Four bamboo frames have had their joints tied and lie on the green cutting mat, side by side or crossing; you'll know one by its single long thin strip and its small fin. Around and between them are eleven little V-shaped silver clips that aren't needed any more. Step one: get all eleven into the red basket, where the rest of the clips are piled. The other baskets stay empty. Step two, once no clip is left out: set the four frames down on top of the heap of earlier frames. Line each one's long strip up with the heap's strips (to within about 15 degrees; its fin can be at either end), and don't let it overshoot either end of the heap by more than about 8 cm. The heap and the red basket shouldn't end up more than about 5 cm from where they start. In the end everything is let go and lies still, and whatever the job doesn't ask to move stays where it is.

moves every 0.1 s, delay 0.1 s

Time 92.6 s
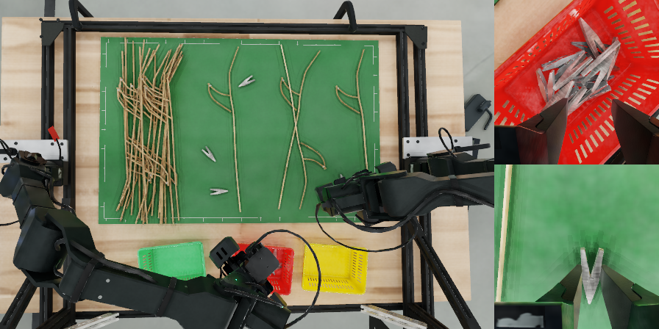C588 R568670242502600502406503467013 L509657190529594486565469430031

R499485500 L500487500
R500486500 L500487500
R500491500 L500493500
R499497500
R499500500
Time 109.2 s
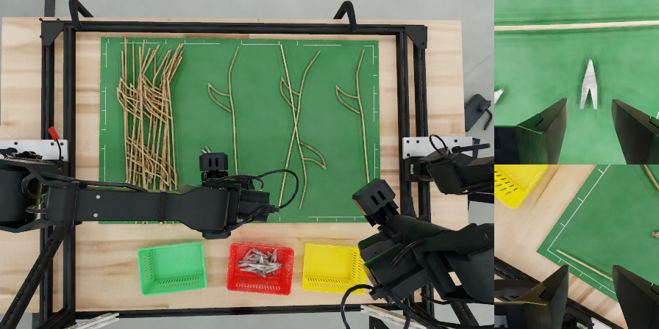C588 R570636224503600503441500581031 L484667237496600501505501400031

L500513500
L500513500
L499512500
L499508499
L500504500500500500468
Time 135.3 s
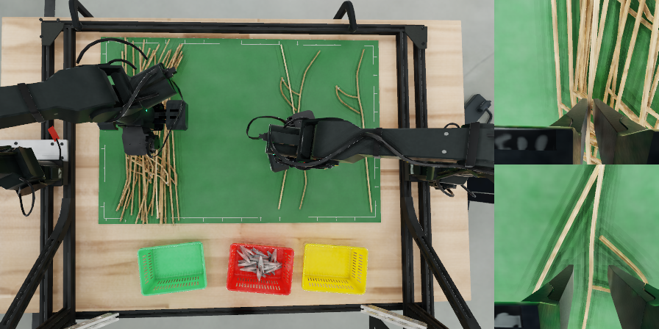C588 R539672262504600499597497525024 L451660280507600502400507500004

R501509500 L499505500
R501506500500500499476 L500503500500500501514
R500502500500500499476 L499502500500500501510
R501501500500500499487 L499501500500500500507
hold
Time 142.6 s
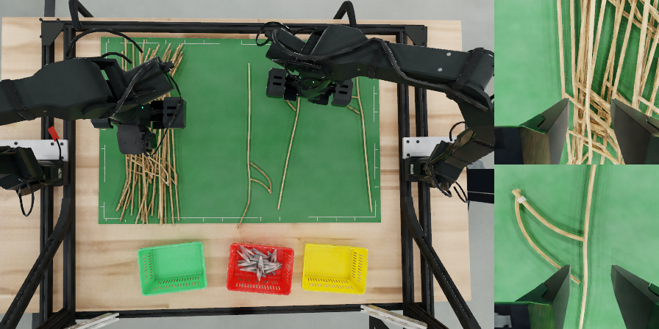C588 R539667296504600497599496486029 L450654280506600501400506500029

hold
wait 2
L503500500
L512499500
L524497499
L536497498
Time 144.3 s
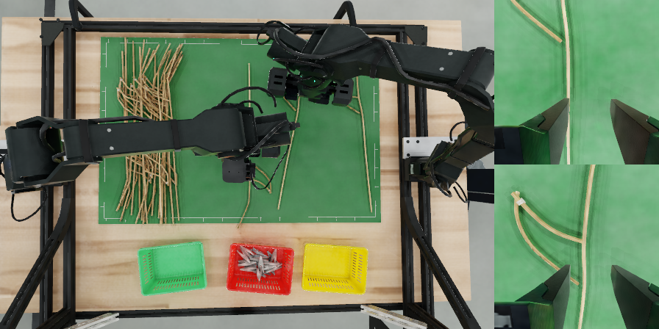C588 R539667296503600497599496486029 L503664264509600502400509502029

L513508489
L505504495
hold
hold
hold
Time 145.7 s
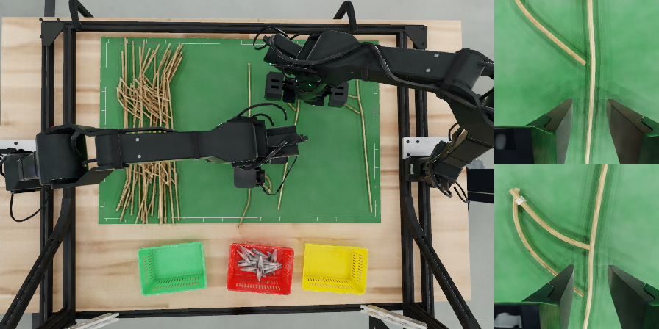C588 R538672296504600498599496489024 L506671263509600502400509501024

R500509500 L500509501
R501509500 L499510500
R501504500500500500476 L499506500500501501476
R501502500500500500476 L500502500500501500476
R502502499500500500488 L499502500500500500488
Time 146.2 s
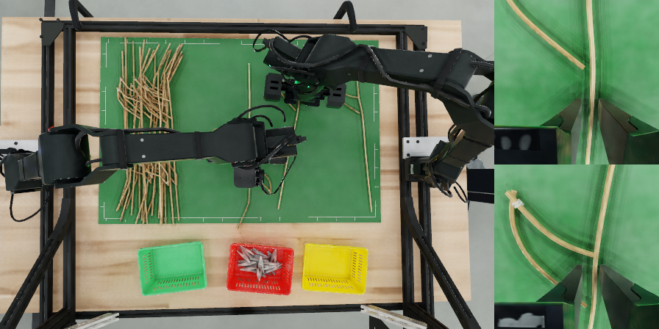C588 R537674297503600498599497489004 L506673263510600502400509502004

R499496499 L499501500
R501499498
hold
R500497500 L500496500
R501494500 L499492500
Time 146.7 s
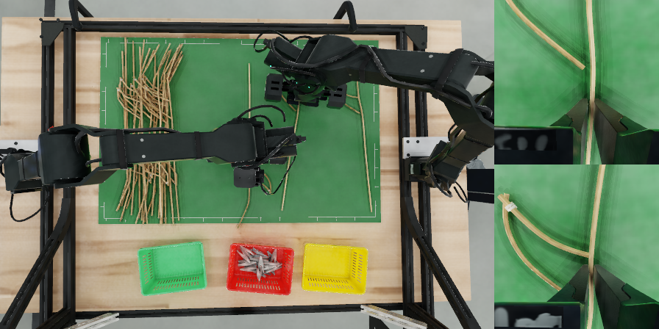C588 R538674296503600498599497489004 L506673263510600502400510502004

R500492500 L499489500
R500492500 L500487500
R500491501 L501486500
R500492500 L501486500
R500492500 L500487500
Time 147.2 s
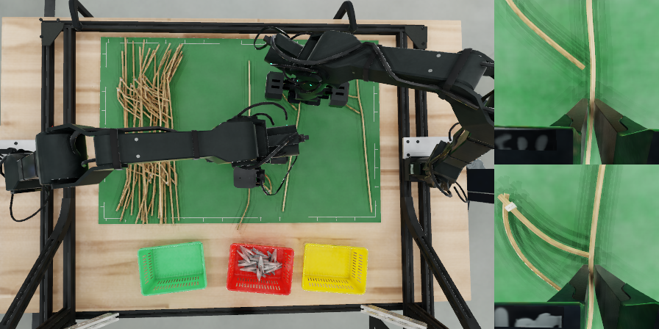C588 R538670296503600498599496489004 L506668263509600502400509502004

R500492500 L500487500
R500495501 L500492500
R499498500 L500496500
hold
hold
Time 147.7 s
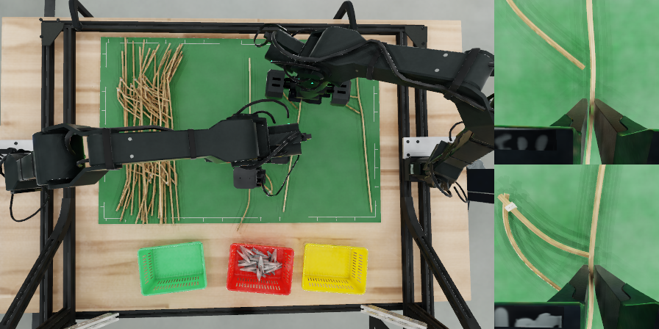C588 R538668296503600498599497489004 L506664263509600502400509502004

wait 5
L498499501
L493495503
L485490507
L477486510
L470484511500499501497
L463483512
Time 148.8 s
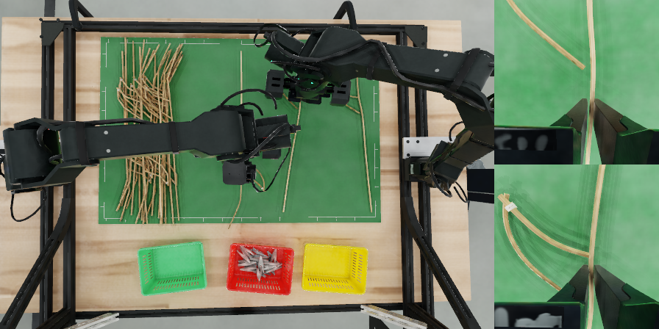C588 R538668296503600498599497489004 L497659267509600503400509501004

L455484511
L449486510500499500497
L446488508
L443492507500498500497
L442497504
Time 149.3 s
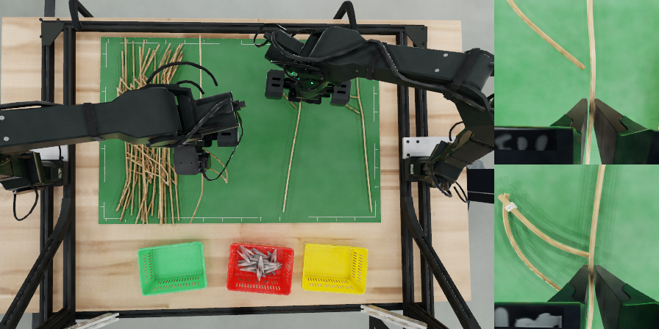C588 R538668296503600498599497489004 L472651271509600503400509499004

L444501501500499500497
L447505498
L452507497499499500497
L457509497
L466509497500499500497
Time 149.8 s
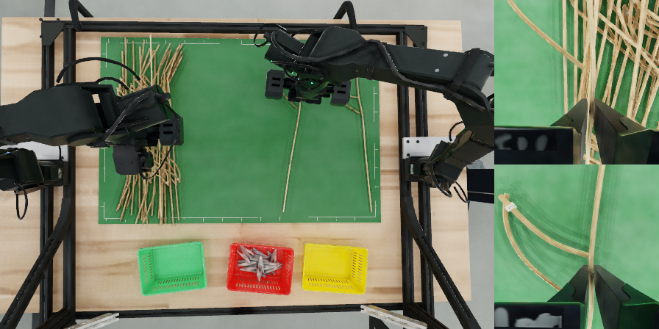C588 R538668296503600498599497489004 L446652271509600502400509497004

L475508496
L485505497
L494502499
hold
hold
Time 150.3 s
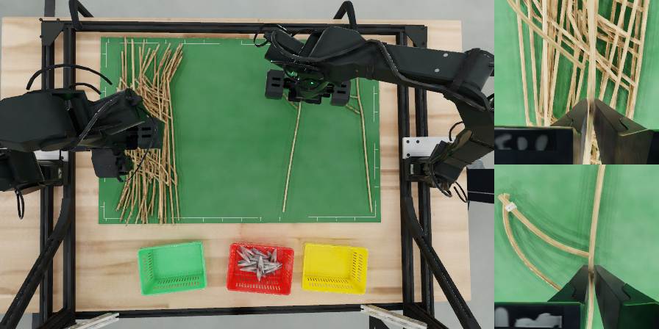C588 R538668296503600498599497489004 L439654269509600502401509497004

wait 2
R497499500
R488498500500498500497
R474496499500496501497
R463496496500494502497
R456496493500493502497
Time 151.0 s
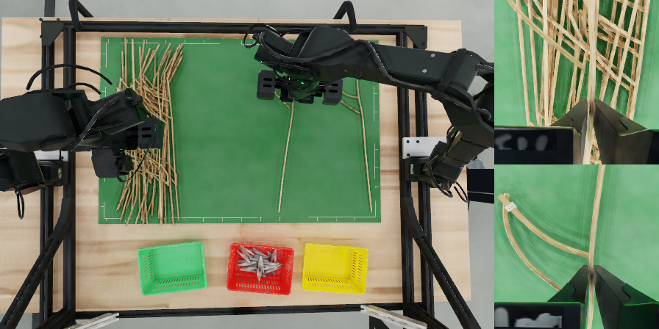C588 R529667296503600499600497494004 L439654269509600502401510497004

R452497490500493502497
R451498486500493503497
R454498484500492503497
R459499482500493503497
R466500482500494502497
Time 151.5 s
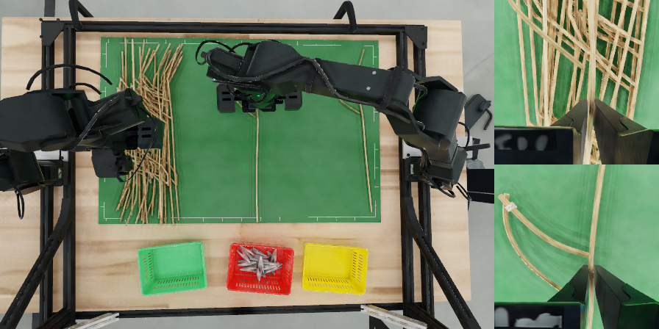C588 R506666289498600499600502507004 L439654269509600502401509497004

R474501486500495502497
R485501491500497501497
R494500496
hold
hold
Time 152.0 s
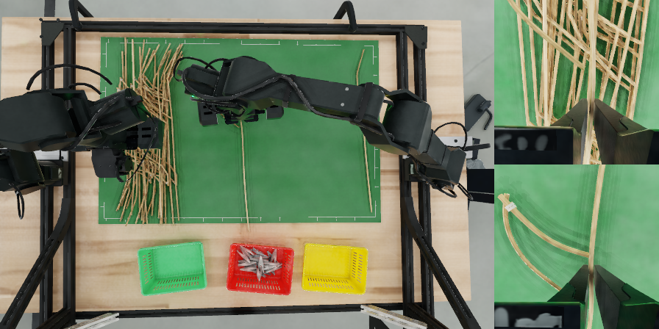C588 R499667284498600498599503511004 L439654269509600502401509497004

hold
hold
R500503500 L500505501
R500507500 L500509500
R500510500 L499512500
R500510500 L500512500
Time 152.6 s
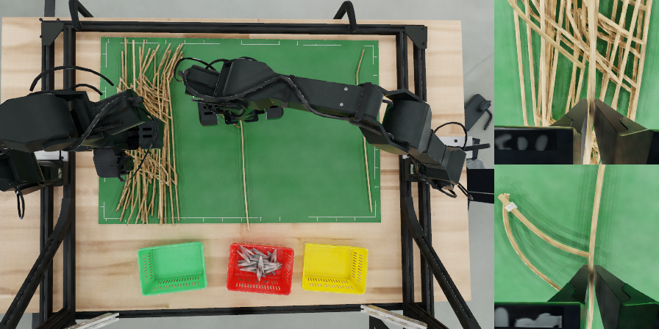C588 R499669284497600498599503511004 L439657269510599503401510496004

R500505500 L500507500
R500505500 L500506500
R500507500 L499508500
R500506500 L499508500
R501504499500500500527 L500504500500499501514
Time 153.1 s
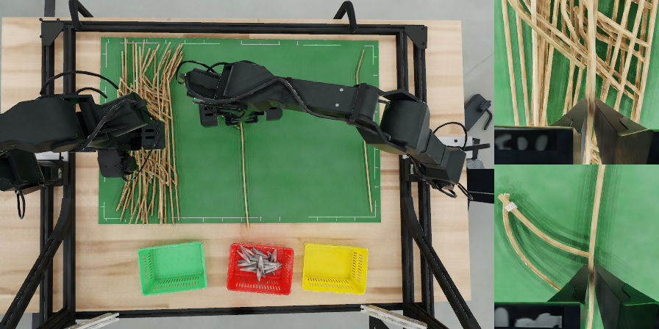C588 R499672284497600498599503511004 L439661269510599503401510497004

R500501500500500500527 L501501500500499500510
R500501500500500500520 L500500500500500500507
hold
hold
hold
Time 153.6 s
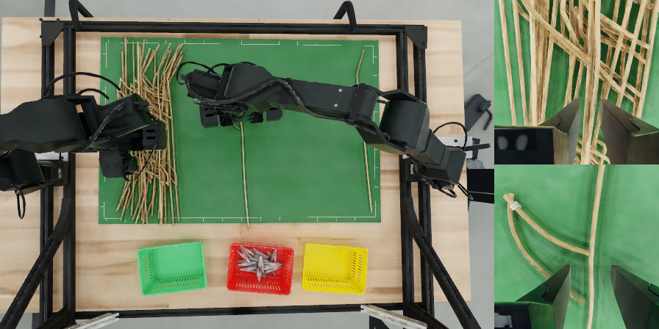C588 R499673284497600498599503511029 L439661269509600502401509496013

hold
R500495500 L500495500
R501491499 L500490500
R500488500 L500486500500500500516
R499488501 L501486501500500500516
R499488500 L501486501500500499510
R499487500 L501486500
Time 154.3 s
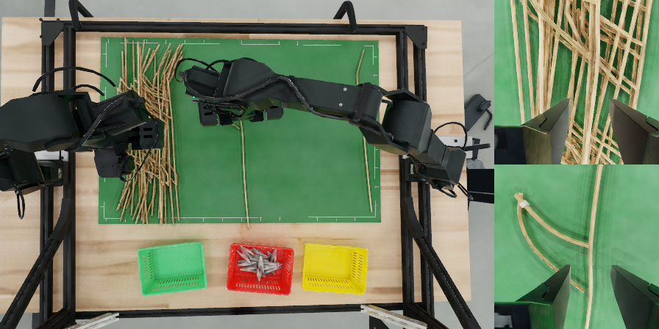C588 R499668284497600498599503511029 L439655270509600502401509496029

R500493500 L500492500
R499496501 L500497500
R500500501
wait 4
R502499500
R506497503
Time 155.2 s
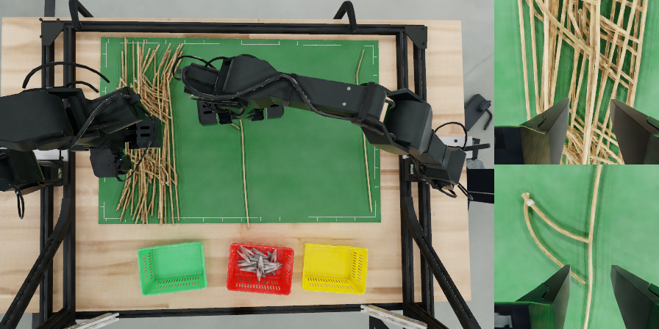C588 R499666284497600498599503511029 L439653270510600502401510496029

R513494507
R520492510
R527490511500500499500
R533489511
R539489511500501499500
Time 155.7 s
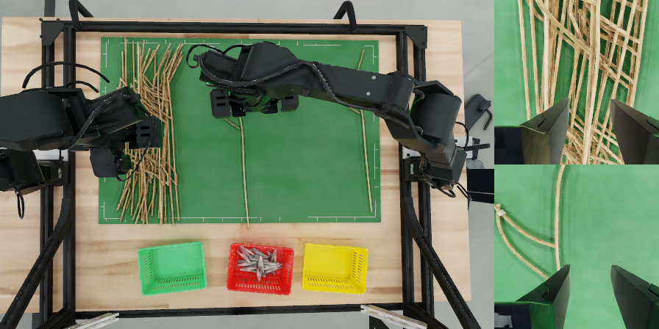C588 R510661289498600498599502511029 L439653270510600502401510496029

R545490510501501499500
R550492508
R554495505500500498500
R557498502
R559501497500501498500
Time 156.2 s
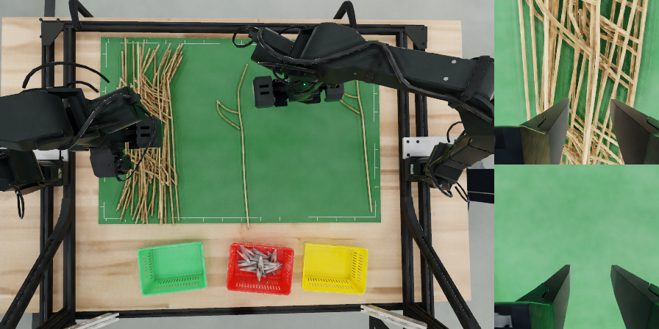C588 R535657293500600498600500510029 L439653270510600502401510496029

R558504494
R557506490
R555509489500500499500
R551512486
R546514485500501498500
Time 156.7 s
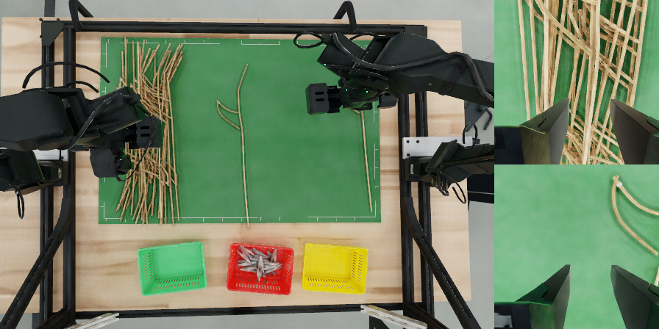C588 R563660288502600498600499509029 L439653270510600502401510496029

R541514484
R534513486
R527511488
R520509491
R512506494
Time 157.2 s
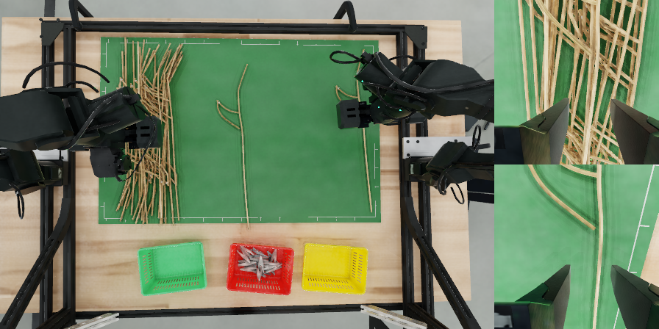C588 R579665281502600498600498508029 L439653270510600502401510496029

R504502498
hold
hold
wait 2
L503499500
L510497502
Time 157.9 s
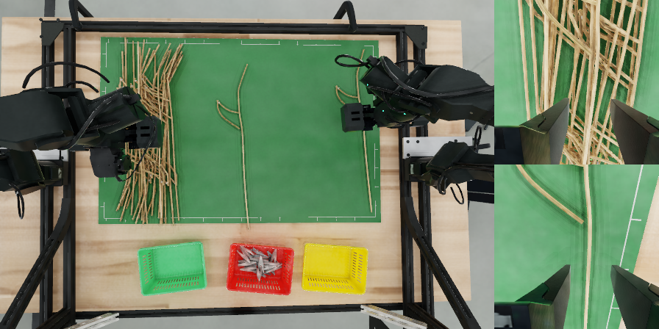C588 R580666281502600498600498508029 L439653270510599502401510496029

L518494503
L528492505500499501500
L536492505
L543494506
L547497506
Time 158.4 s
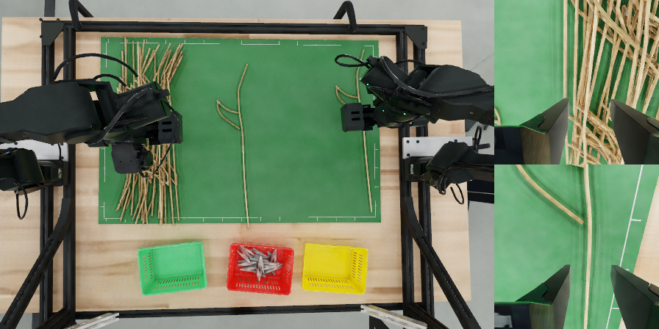C588 R580666281502600498600498508029 L455650272509600502401509496029

L551500505
L554504503500499501500
L554508501
L552513499
L549516498500499501500
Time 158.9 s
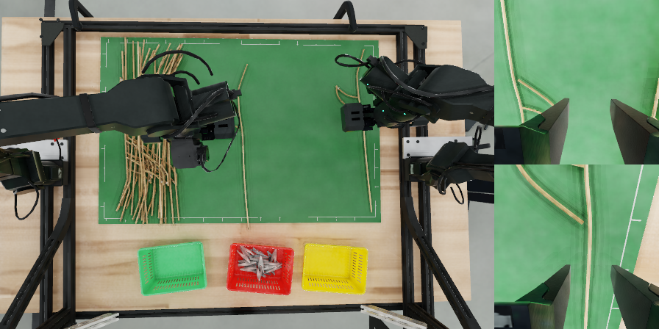C588 R580666281502600498600498508029 L481653274508600502400508495029

L545519496
L539520495
L532520495
L526517495
L518514496500499501500
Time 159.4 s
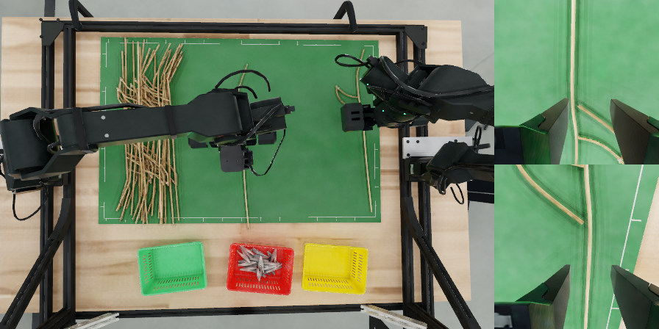C588 R580666281502600498600498508029 L500663272507600502400507494029

L510509498
L504504500
hold
hold
hold
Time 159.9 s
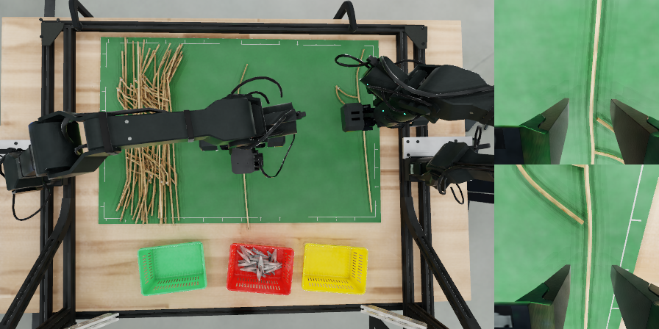C588 R580666281502600498600498508029 L502665271506600502400506494029

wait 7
R501505501499500499500 L500506499500501500495
R501511502 L500511498500501500495
R500508501 L499509500
R500508501 L499509500
R500509501 L499510500
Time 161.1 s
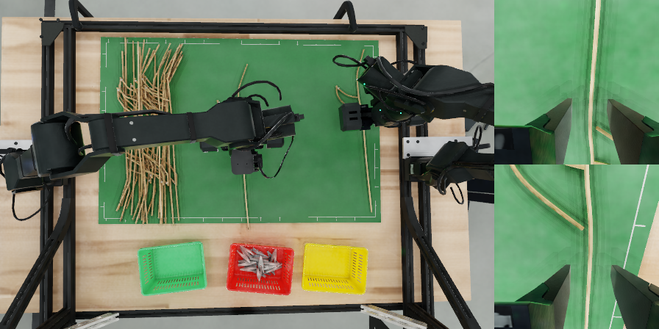C588 R581669281503600497600497508029 L502669271506600502400506494025

R500509500 L499509500
R500508500 L500508499
R500508500 L500508500
R500508500 L500509500
R500506500 L499507500
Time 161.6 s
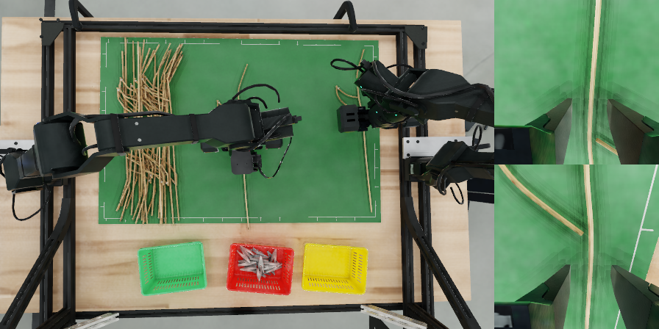C588 R581673281503600497600497508029 L502673271506600502400506494025

R500503500500501500471 L499503501500501500475
R500501500500501500471 L499502500500501500475
R500500500500500500483 L499503500500500501487
L499502500
hold
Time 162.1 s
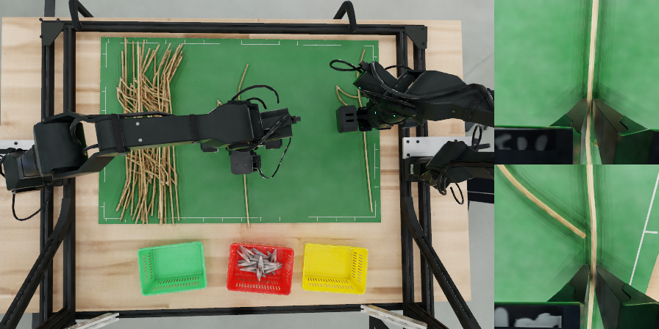C588 R581674281503600497600497508004 L502673271506600502400506495004

hold
R500496500 L499497500
R500492500 L500492500
R499489500 L500489500
R500489500 L501487500
R500489501 L500487500
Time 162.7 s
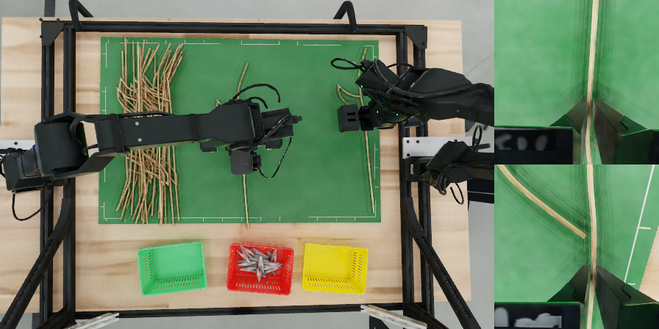C588 R581670281503600497600497508004 L502671271505600502400505495004

R500489501 L501487501
R499493500 L501491501
R499497500 L501495500
L500498500
hold
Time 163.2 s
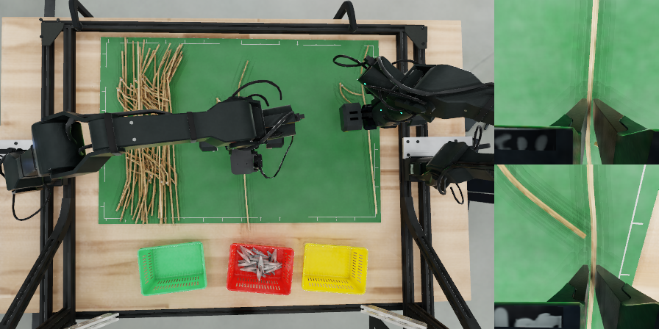C588 R581667281503600497600497508004 L502668271505600502400505494004

L501498500
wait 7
L497498502
L489492506
L477486512500501500497
L465482517
L456480519500502500497
L448480517
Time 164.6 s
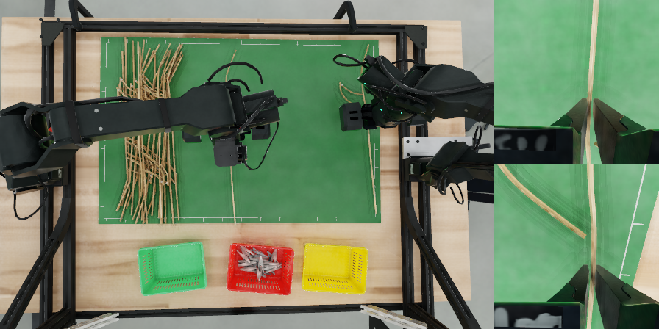C588 R581667281503600497600497508004 L489660277505600502400505495004

L441483514500502500497
L439487510
L440492506500502500497
L444496503
L453499500500502500497
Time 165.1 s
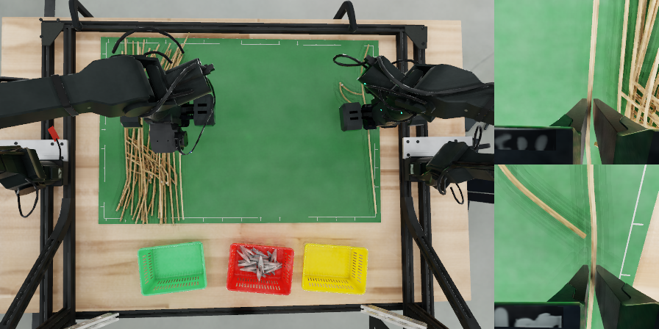C588 R581667281503600497600497508004 L460653281506600502400506498004

L464502498
L478502498
L491501498
hold
hold
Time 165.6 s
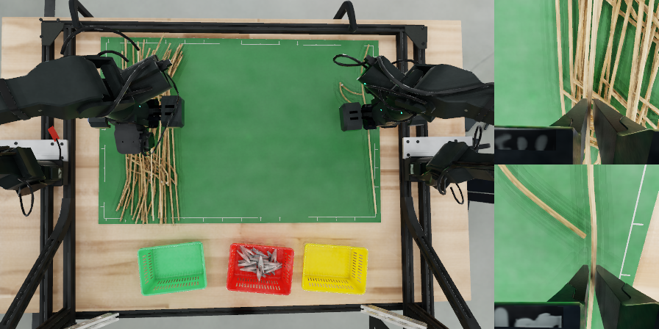C588 R581667281503600497600497508004 L450653280506600502400506500004

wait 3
R498500501
R491497503
R480493507
R470490510500501501497
R460488511501502502497
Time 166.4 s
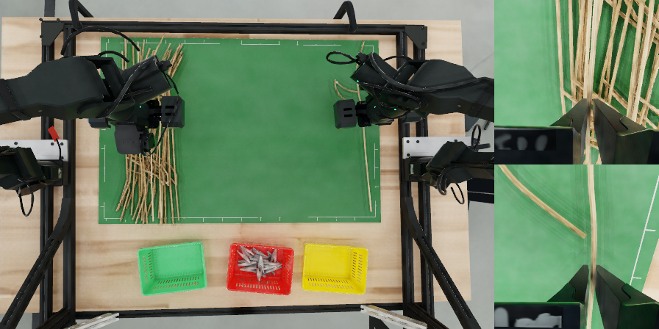C588 R574665284503600497600497508004 L450653280506600502400506500004

R451488510
R444489507500501501497
R439491504500501502497
R436494498500502502497
R434497493
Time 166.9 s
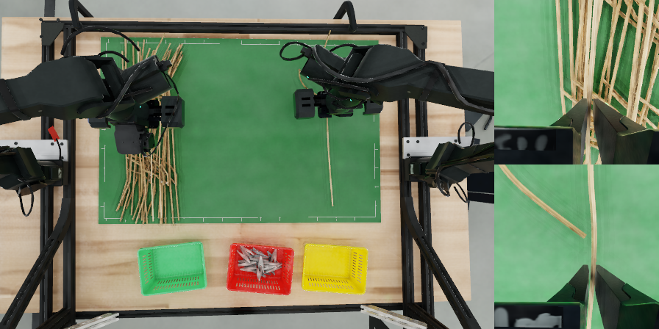C588 R545661287500600499600500505004 L450653280506600502400506500004

R435500487500501502497
R438504482500501502497
R444507478500502502497
R449508477
R457508477
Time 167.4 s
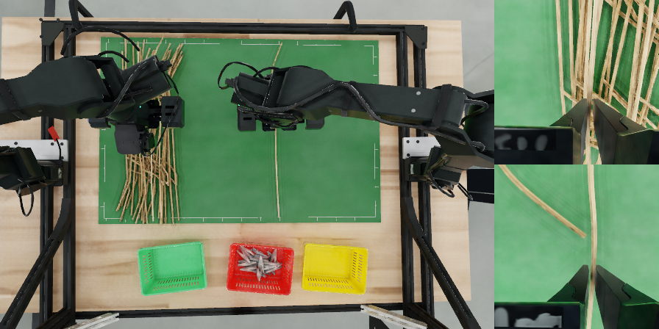C588 R516664277498600499600502503004 L450653280506600502400506500004

R466508479499501501497
R476507484
R487504490
R494502496
R499500499
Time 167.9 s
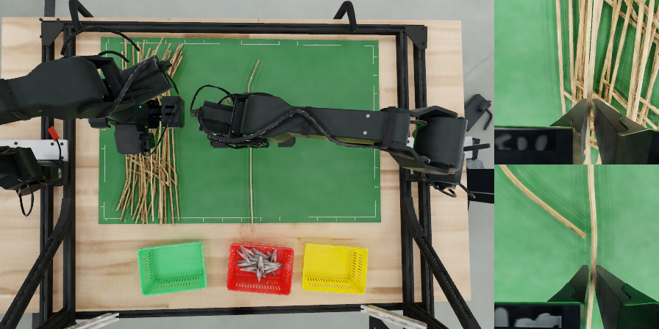C588 R506667270497600499600503502004 L450653280506600502400506500004

hold
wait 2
R499504500 L500504501
R499507501 L500509501
R499510501 L500512501
R501510500 L499512500
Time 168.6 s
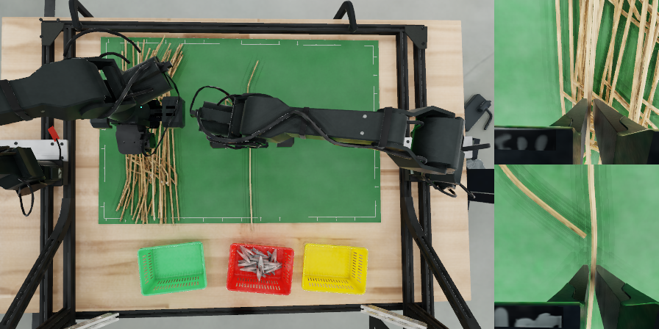C588 R505669270497600499600503502004 L450656281507600502400507500004

R500506500 L499507500
R500506500 L499507500
R500507500 L500508500
R500506500 L500508499
R500504500500500500527 L500504500499500500514
